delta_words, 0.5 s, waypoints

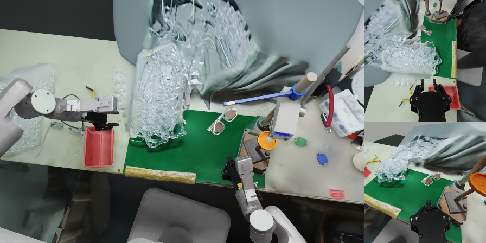R 161 919 135, -19 58 79, 97 -2 24, 0. L -221 833 258, 55 83 12, 6 10 -99, 32. Camera 1003, 0 96 29, 100 0 0

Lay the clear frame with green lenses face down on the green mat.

R right 0 L left 194 down 53 away 19 tipnear 3 cw 11 tipleft 15 open 1
